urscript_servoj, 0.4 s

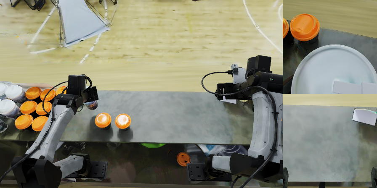R joints -12 76 98 -85 -6 -12, 270 -353 304, 46 0 -89, 1 -100 1, 98. L joints -5 67 61 -42 -12 -14, 326 317 211, 66 16 -74, 23 -97 0, 86. Camera -134 10 890, 56 3 -83, 2 -100 -2
servoj([-0.2173, 1.3340, 1.7148, -1.4818, -0.0998, -0.2075]) # right
rq_move(0) # right
servoj([-0.0889, 1.1734, 1.0573, -0.7406, -0.2135, -0.2424]) # left
rq_move(32) # left

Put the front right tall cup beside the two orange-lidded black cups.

servoj([-0.3238, 1.2457, 1.0120, -0.6672, -0.3386, -0.3904]) # left
rq_move(33) # left
